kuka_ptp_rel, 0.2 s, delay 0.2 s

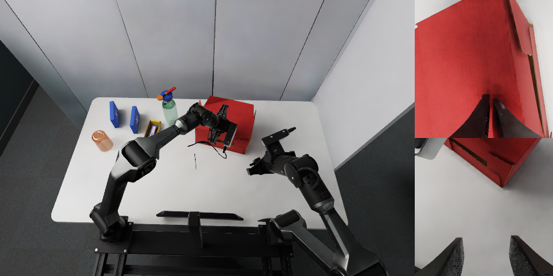R joints 24 47 -48 0 63 0, 189 -223 257, 50 22 -84, 40 -92 0, 40. L joints -44 125 -109 -11 45 76, 387 -114 158, 33 -46 -83, -82 30 -49, 0. Camera -158 -40 978, 51 1 -86, 2 -100 0

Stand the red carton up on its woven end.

L: PTP_REL {A1 -4.09, A2 -2.33, A3 4.57, A4 9.14, A5 -0.13, A6 -6.30}
